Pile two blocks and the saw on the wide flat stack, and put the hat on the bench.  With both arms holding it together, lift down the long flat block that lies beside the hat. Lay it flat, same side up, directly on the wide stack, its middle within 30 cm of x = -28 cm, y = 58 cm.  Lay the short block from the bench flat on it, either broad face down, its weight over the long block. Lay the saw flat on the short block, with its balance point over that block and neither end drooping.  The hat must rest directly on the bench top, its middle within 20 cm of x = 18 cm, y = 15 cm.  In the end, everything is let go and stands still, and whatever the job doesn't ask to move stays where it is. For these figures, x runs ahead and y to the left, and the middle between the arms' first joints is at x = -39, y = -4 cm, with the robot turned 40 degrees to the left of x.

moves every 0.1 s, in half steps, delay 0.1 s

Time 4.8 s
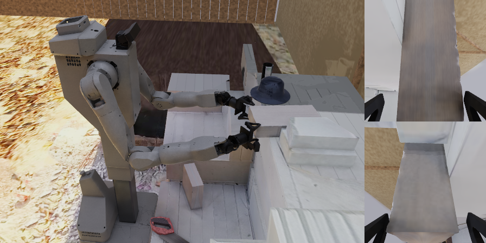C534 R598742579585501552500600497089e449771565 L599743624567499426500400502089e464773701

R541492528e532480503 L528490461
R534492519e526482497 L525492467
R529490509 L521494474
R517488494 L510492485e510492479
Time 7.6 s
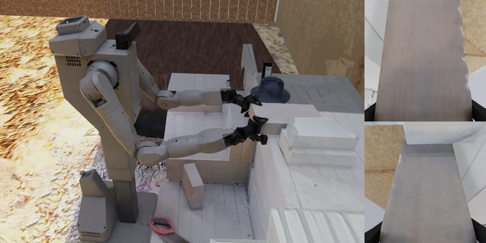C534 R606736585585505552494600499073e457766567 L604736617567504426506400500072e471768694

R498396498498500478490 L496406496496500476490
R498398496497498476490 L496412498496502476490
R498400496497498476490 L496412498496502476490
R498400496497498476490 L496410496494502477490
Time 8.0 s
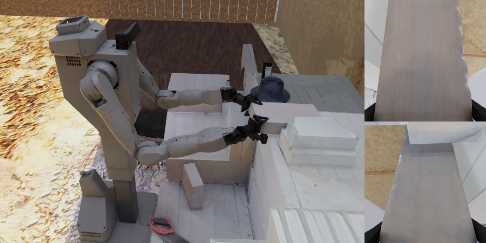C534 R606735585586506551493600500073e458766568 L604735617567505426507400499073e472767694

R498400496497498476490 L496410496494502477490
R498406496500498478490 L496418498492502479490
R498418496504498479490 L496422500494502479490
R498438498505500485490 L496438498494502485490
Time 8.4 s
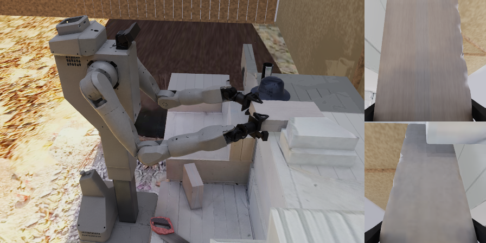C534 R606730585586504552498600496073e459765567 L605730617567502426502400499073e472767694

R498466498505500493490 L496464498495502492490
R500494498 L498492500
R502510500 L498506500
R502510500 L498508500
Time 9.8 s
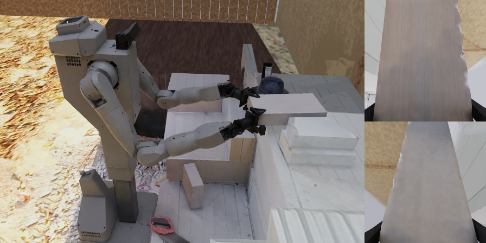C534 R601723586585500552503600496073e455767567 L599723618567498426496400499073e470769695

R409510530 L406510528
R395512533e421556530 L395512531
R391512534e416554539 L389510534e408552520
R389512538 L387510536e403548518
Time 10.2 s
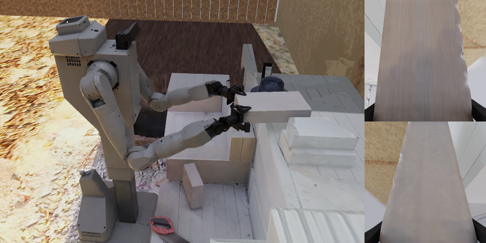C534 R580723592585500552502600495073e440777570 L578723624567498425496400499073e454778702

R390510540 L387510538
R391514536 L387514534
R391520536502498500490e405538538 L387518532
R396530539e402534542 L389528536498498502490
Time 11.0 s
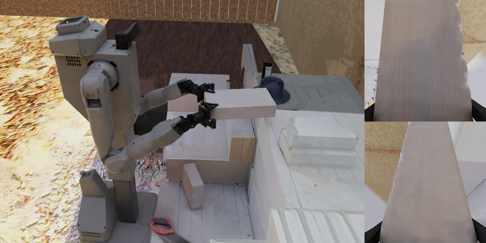C534 R544727603584500555503600496073e410789578 L542727636568498427496400499073e421789711

R439532531502496500490e427510528 L440526524498496502490
R458526524e446508526 L454522519
R443540532502496500490 L444532524496494500490
R462534524 L456530519496494502490
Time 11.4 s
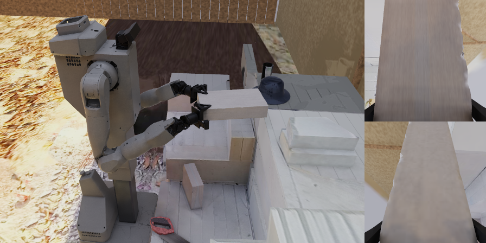C534 R535731607583499556504600496073e399790581 L531731640570497428495400499073e407790714

R445546532502494502490 L444538524498494502490
R461536526502496502490 L454532523498494502490
R447550534502492502490 L448540526498494502490
R465538528502494502490 L458534522498494502490
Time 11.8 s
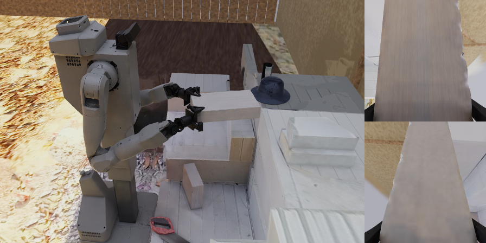C534 R528736611581499559504600496073e390790582 L523737643572497430496400499073e395789717

R451552533502492502490 L450540525496492502490e407484510
R465540526502494502490 L458534521496492502490e420484504
R453556533502492504490 L450546523498492502490
R469544527502494504490e452492481 L462540522496492502490
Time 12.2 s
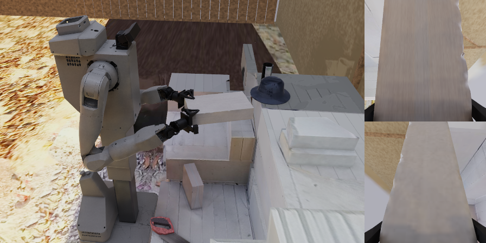C534 R520743615578499563505600496073e379789582 L514744647575497434495400499073e379785720

R457558533502492504490e437486472 L454548525498490502490
R468544525502494502490 L462538520498492502490
R459562530502490502490 L454550523498490502490
R470550525502494504490 L466542520498492502490
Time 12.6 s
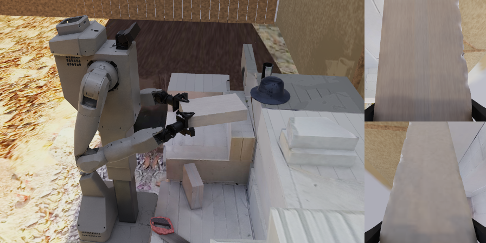C534 R515749618575499566506600495073e373788578 L507751650577496437495400500073e367781721

R461566532502490504490e451484471 L454556525498490504490
R472552525503494506490e464486464 L466544522498490504490
R461566532503490506490 L453560527498488502490e419456498
R452582537502488504490 L441576532498486502490
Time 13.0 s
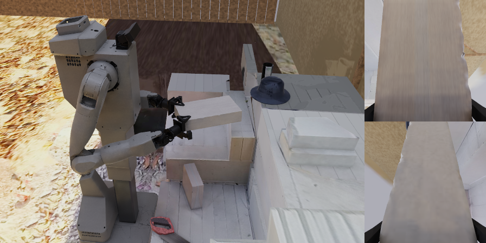C534 R510758622571499570506600496073e366786573 L500759653580496440495400500073e355775723

R440598544502486504490 L430592540500482502490
R439608547503486508490e448474461 L426600540499482506490
R439608547503488508490e457474450 L428600540499482506490
R440600542503488506490 L428592540498482504490
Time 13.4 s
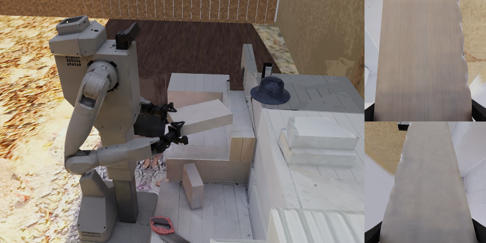C534 R501773630564499577507600496073e360783569 L488775660585496448495400500073e340765723

R440592542502486504490 L430584538500480502490
R441592546502486504490 L430582540500480502490
R441594546503488506490e485486473 L430584542500480502490e458456506
R439596547503488506490e489488473 L428588542500480502490e467460510
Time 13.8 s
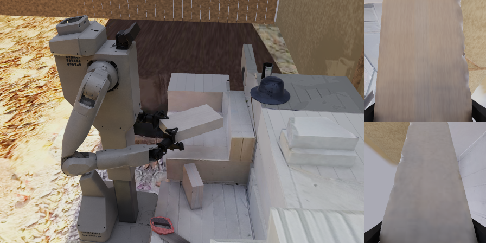C534 R491789637556499583507600496073e357780563 L476791666590496456495400500073e330757721

R437596547502486504490 L430586542500480500490
R439592547502486504490 L430582546502480500490
R437590549502488504490 L431578548502480500490
R435588549502490504490 L431578550502482498490
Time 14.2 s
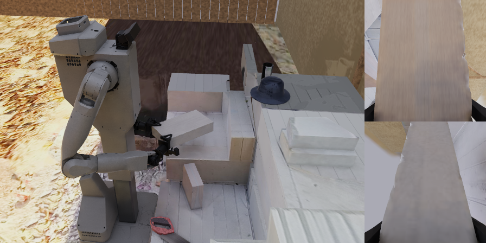C534 R480808646546500589506600496073e358779560 L462811673594496465496400501073e326752721

R429592550502494502490 L429582552504484498490e491486509
R423594550502496504490 L425582554504486500490e496490517
R422592546 L429580554504490500490
R426592544 L435580553504494498490
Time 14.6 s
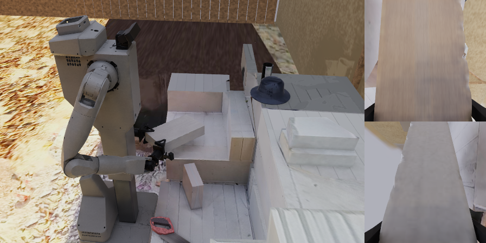C534 R471823653542501591507600496073e358780561 L451825678595496470496400501073e325752720

R443590532502504504490 L452576543504494498490
R456588523502504504490 L469574533504494500490
R471574515502504504490 L483562526502494500490
R479560512500502504490 L490548521502492500490
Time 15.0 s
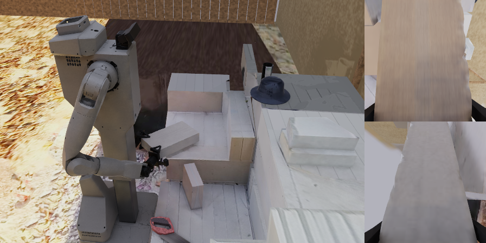C534 R464841657543502590504600496073e359781565 L444843682595498468499400502073e329757720

R479546512499502506490 L490536521500490500490
R477542512497502506490 L486532524500490502490e511508513
R473538515497502508490 L484526524500490504490e506500515
R468534517497500510490 L481522528503492506490
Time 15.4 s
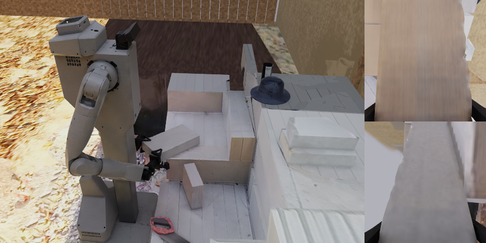C534 R466844656544501590505600497073e361782567 L445846681595496469497400504073e333760719

R464534518495500511490 L479520530503492508490
R464534520495500511490e480498520 L479520530505492508490
R464534520495500511490 L479520532505492508490
R462534520495500511490 L479520532505492508490
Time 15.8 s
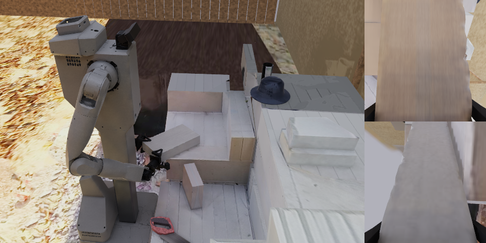C534 R466844656544501590505600497073e361783567 L446846681595496468497400504073e334761720

R462534520495500511490 L477520531505492506490
R462534518495500511490 L477520531505490506490
R462534518495500511490 L477520531505490508490
R454548519495500511490 L472526523505490508490
R446560520495500511490 L468532517505490506490
R448556520495500511518 L470530517505490506518
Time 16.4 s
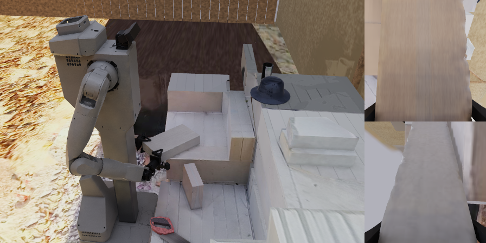C534 R466845656544499590506600498073e361783568 L445847681595495468496400503073e334761720

R452548519493498511518 L472526519503492508518
R454548519491498511516 L474526519503492510516
R450560521485496514500 L471546515508494519500
R448562522483496514500 L471546515508494519500
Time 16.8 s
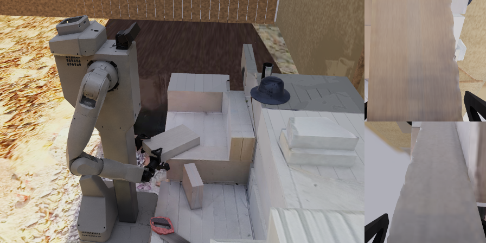C534 R466843656545494589507600503090e362783568 L446844682595489470491401507090e334761720

R450562521483496514500 L471546515508494519500
R450562521483496514500 L471542511508496515500
R452560519485496514500 L477530506505498512500
R455554513487496511500 L482522500503500510500
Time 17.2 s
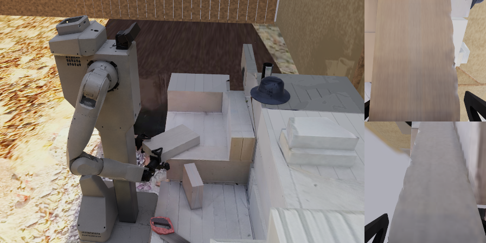C534 R466843656546495589507600502090e361783569 L445846683596493472494400504090e334761720

R461542510489496509500 L488514499
R476528501493498507500 L494506499
R494514497 L498504498
R500508496
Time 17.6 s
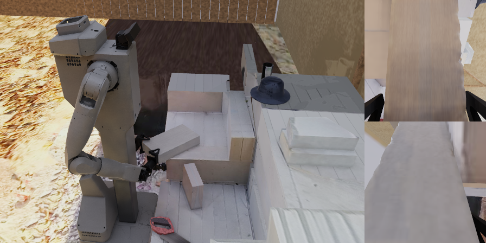C534 R461847659545500589503600499090e359783570 L444848684596496472496400503090e333760720

R500508496
R500508496
R500506496
R500500498 L500494500
R500492498 L500488500
R502484498 L485492506
R500478498 L473496507
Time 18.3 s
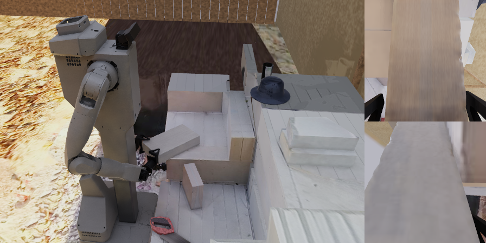C534 R461847659544502590502600497090e359782569 L443847684596497472498400503090e332760720

R492482483 L453500513e488482521
R483484468 L442504518e487478528
R470488447 L438506521
R461488432 L442506518
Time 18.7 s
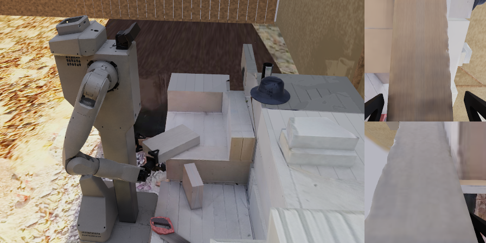C534 R459847654545504589502600495090e356781566 L435847687596496473497400503090e330756723

R467488435502494496500 L459502510
R476486444497490494500 L473500507
R504478461493484487500 L486500503e504496524
R522470476490478483500 L496500502e509500529
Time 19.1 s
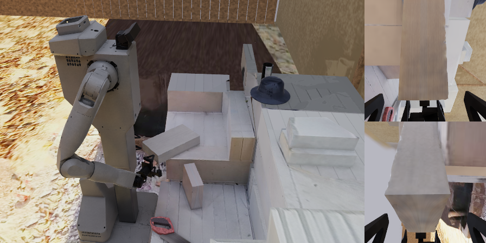C534 R453847641539507592505599491090e356777555 L426847689596497474498400503090e328753725

R540466482486470477500
R550458481483466472500e569502450 L507498505
R556456476481462470500e579500447 L504498504
R556458478479462470500 L504498502e510502523
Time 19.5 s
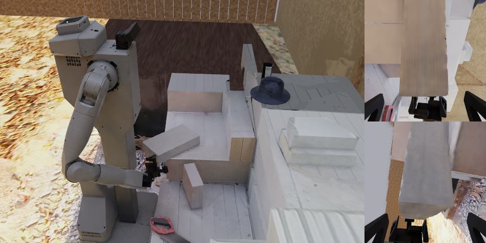C534 R460843636518516597524595480090e367776545 L426847688596497472498400503090e329753728

R554460480479460470500 Le513502529
R556460480479460470500
R556460480475460470500
R556458480475460470500
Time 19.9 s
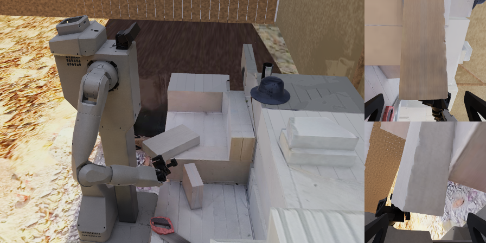C534 R468840633499531595545585473090e382774537 L426847689596497472498400503090e330753731

R558456482475458470500 Le515502531
R558458482473458471500e606470459 Le518502536
R559458484471458469500e611466462
R561454484466454467500e615460466 L505500510
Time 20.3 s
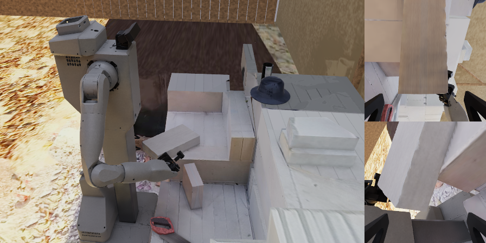C534 R476836629484549586565571472090e398771530 L426847688596497472498400503090e332754734

R565452483462452466500e621456469
R569450483460450464500e626452475 L496500496e517502530
R571448483458448462500e632446478 L496500496e522502536
R575446482456446460500e637440484
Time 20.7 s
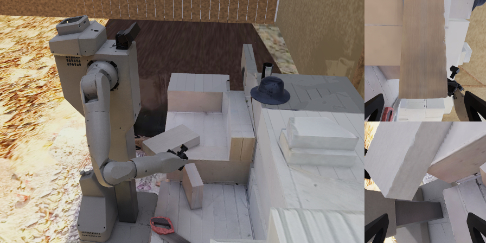C534 R484832627475567570580555476090e414766526 L426847688596497473498400503090e333754736

R578444480451442459500e641434487 L507500509
R584440477449440457500e646426493
R590444478445438455500e651422502 L496500496e521502530
R596446478441436454500e656418512 L496500496e524504536
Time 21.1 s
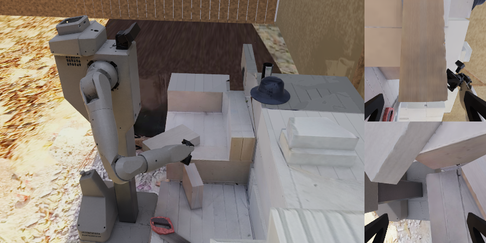C534 R492828624474582550591538486090e428759525 L426847689596497473498400503090e335754739

R601458483437436454500e660418527
R605470487433436453500e663420541 L507500509
R609488489429438455500e659426558
R611502488427442455500e652434570 L493500495e523504530
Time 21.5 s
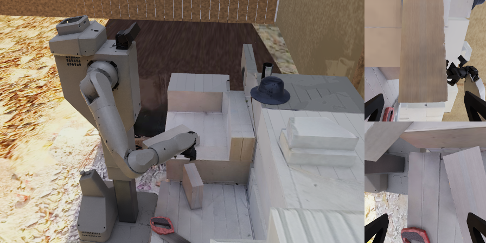C534 R501826622480595522598520503090e445752529 L427847689596497473497400503090e338755743

R606522491434450461500e631452579 L496500496e528504535
R594536494440458466500e605472581 L504500504
R566552501459472478500e562502572 L509500509
R533560511481486490500e518528556
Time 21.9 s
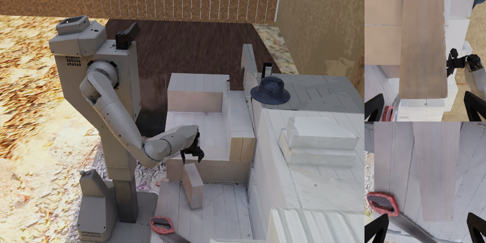C534 R515832618497599489598505519090e458748537 L427847689596497472497400502090e340755746

R495556509496496502500 L491502495e523504526
R476550501499498508500 L494500499e527504529
R478526502501498506500
R487506507e492510505 L509500509
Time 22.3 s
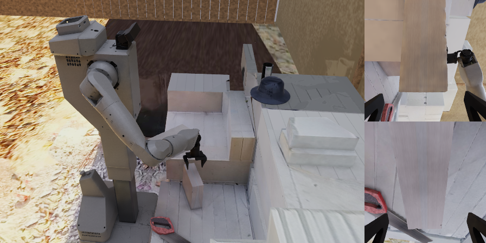C534 R518843617500598482597504522090e460752543 L426847689596497472498400503090e342755749

R489498509
R487498509 L493500495
R481502508501498506500 L496500496
R483502508501498506500
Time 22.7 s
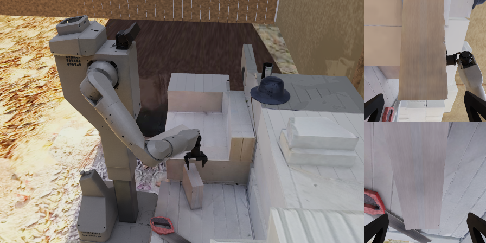C534 R519842618501599483597502522090e459753543 L426847689596497473498400503090e343755749

R488502505
R494500505
R494500503
hold
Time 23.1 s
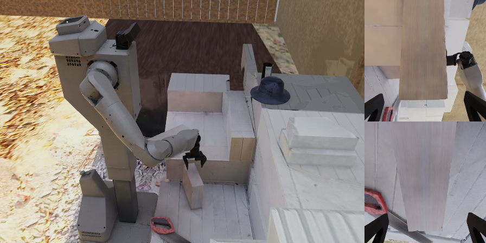C534 R518842618500599483597504523090e459753543 L426847689596497473498400503090e343755749

hold
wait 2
R496510502
R494520503
R490532505
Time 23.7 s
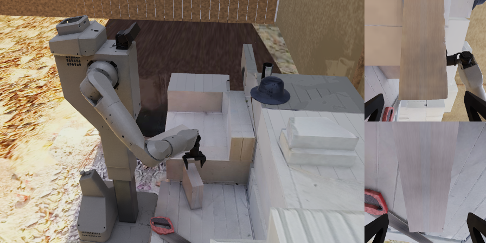C534 R516843619499599484597505523090e458754544 L426847689596497473498400503090e343755749

R490540503500498500500
R492544499e476532517
R496546496e474534519
R494550497
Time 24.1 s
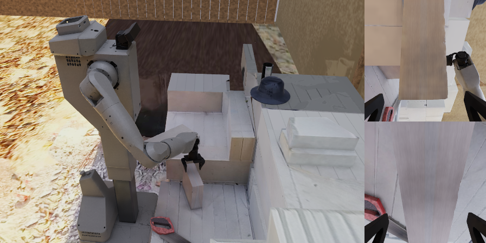C534 R516850620500599484597504524090e456758547 L426847689596497473498400503090e343755749

R495548494
R502544496
R502542496
R500536496
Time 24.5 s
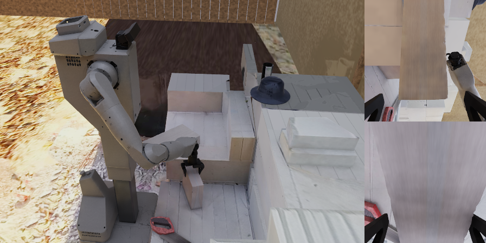C534 R515859619499599483597505525090e453762550 L426847689596497473498400503090e343755749

R500530496e484520516
R504516498e487514509
R500508498
R500504498500500500460
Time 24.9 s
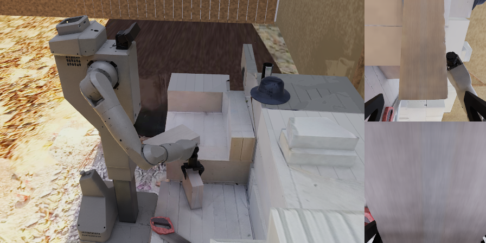C534 R515863619499599484597505524090e451765553 L426847689596497473498400503090e343755749

R504500498500500500460
R500500496498500500460
R497500494498500502460
R499500494500500502460
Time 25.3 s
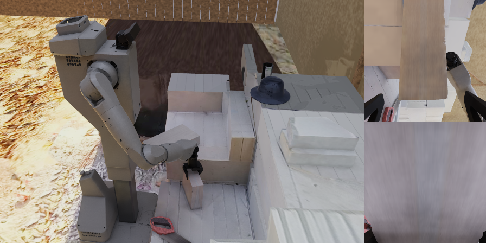C534 R515863619500599484597504525073e451765553 L426847689596497473498400503090e343755749

R500500496500502500460
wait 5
R498502496
hold
R498490498
R498478498
R500452496
R502430496
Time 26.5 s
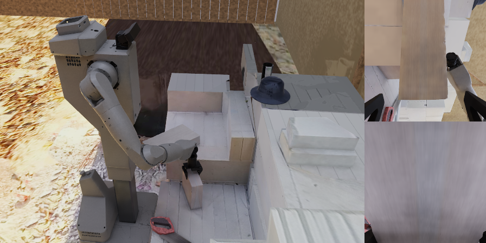C534 R514863619501599484597504525073e450764551 L426847689596497473498400503090e343755749

R516396502
R548364513505496489490
R579346510514490478490e513460452
R594344494517488472490e500460442
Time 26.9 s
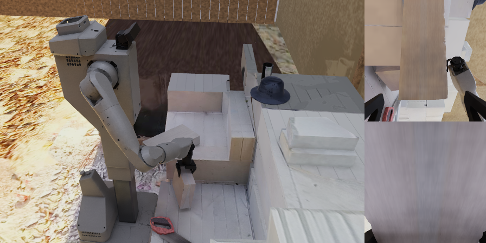C534 R504852615490598482596515524073e449760542 L426847689596497473498400503090e343755749

R583380467521484468490
R558418442521480472490
R540450421526478477490
R536466422530476477490
